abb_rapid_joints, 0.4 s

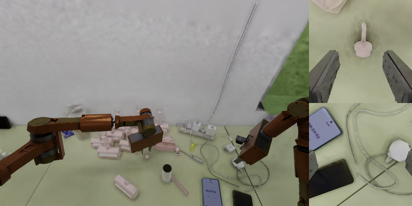R joints 151 -71 -78 -108 36 137 -25, 594 -345 190, 13 16 -98, 77 -64 -1, 68. L joints -7 86 -6 -65 -70 82 -103, 690 52 68, 8 5 -100, 43 -90 0, 33. Base. Camera 253 -2 733, 78 1 -62, 1 -100 -1
T_ROB_R: MoveAbsJ [151.3,-70.7,-78.0,-107.9,36.1,136.7,-24.9], vmax, fine, tool0;
T_ROB_R: g_MoveTo 68.4;
T_ROB_L: MoveAbsJ [-7.4,86.2,-5.8,-64.9,-69.7,82.3,-103.0], vmax, fine, tool0;
T_ROB_L: g_MoveTo 32.9;
Set_base [0.0,0.0,0.0];

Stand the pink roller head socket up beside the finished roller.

T_ROB_L: MoveAbsJ [-6.8,86.4,-5.6,-64.2,-69.7,81.5,-102.7], vmax, fine, tool0;
T_ROB_L: g_MoveTo 32.8;
